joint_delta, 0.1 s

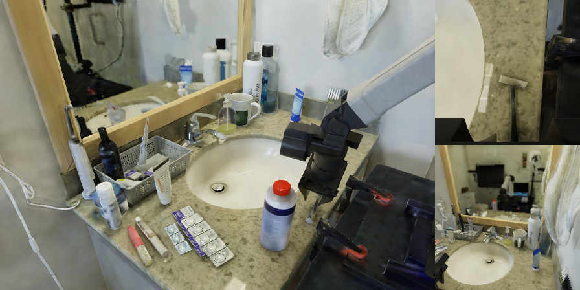R joints 14 94 47 -41 31 99, 271 15 28, 16 -49 -85, -99 -11 -12, 29. Camera 122 578 495, 53 -68 -50, -79 -61 -1

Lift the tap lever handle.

R495452511566532430499
